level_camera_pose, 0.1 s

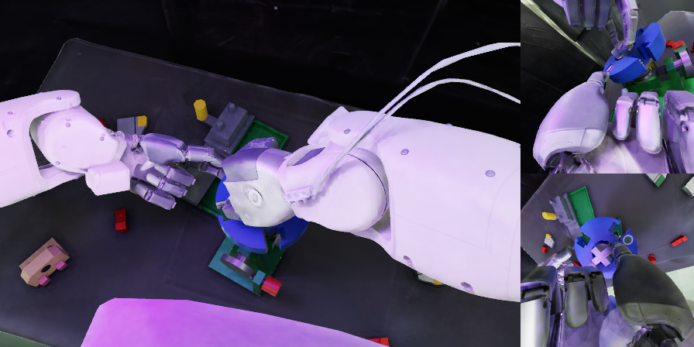R 6 570 218, 4 88 47, 100 -2 -4, 41, tips -47 -68 201, -45 -119 202, -21 -75 99, -2 -79 92, 15 -87 82. L -59 608 263, 95 -1 -30, 1 100 -1, 45, tips -50 71 199, -49 127 201, -20 75 102, 0 77 96, 19 83 84. Camera 796, 0 92 40, 100 0 0
R502643305504588547600498496041t500500500i500500500m500500500r500500500l500500500 L485652316595499470501600499045t500500500i500500500m500500500r500500500l500500500

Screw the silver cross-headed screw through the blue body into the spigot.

R502642305504588547600498496000 L487651315595499470501600500045
